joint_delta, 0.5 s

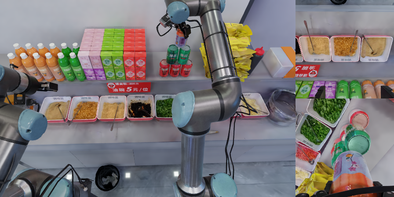R joints 97 -58 34 -76 -113 66, 713 -233 587, 21 -37 -91, 87 49 1, 66. L joints 72 -127 112 -104 -81 -17, 377 410 546, 50 0 -87, -1 100 -1, 88. Camera -115 -7 1170, 57 -3 -82, -3 -100 2

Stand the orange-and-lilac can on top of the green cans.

R500490539472499500482
